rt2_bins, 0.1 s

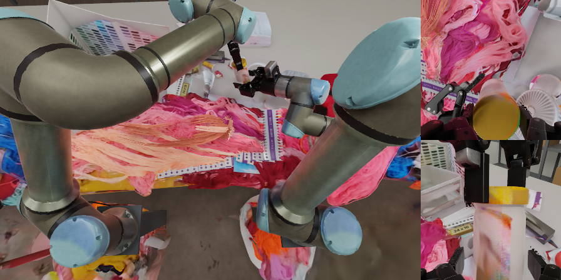R 560 -144 195, 56 66 -50, 77 -64 0, 75. L 579 -123 265, -32 -38 -87, 93 1 -36, 54. Camera 76 17 856, 32 -4 -95, -3 -100 3

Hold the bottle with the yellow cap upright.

0 128 128 128 128 128 128 49 128 128 128 128 128 128 216
